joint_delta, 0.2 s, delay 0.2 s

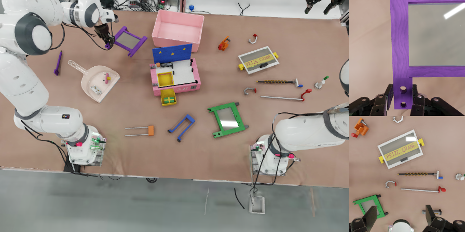R joints 0 -3 -5 -92 0 81 -6, 499 -563 484, -15 1 -99, 5 -100 -1, 76. L joints -1 18 -8 -118 3 135 20, 574 454 132, -5 0 -100, -47 -88 2, 30. Camera -207 10 1090, 32 1 -95, 5 -100 1

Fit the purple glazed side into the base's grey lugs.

R535396546368476592530495 L490489481588516325531470
